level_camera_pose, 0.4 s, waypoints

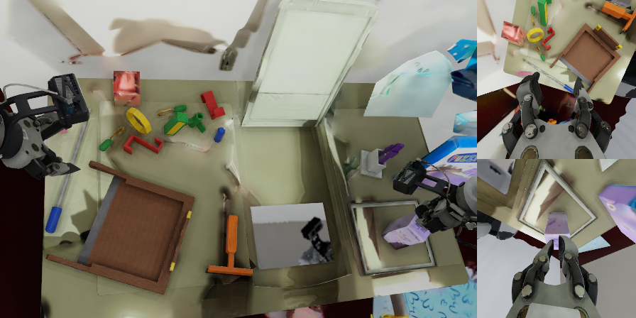R 591 745 207, 1 100 -1, 69 0 72, 9. L -127 670 266, 51 82 26, 44 1 -90, 61. Camera 866, 22 90 37, 97 -24 0
R648686302501600499569500572009 L468668316551582526544501410061

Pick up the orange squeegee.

R637679303494600498552505585024 L468668316551582526544501410060
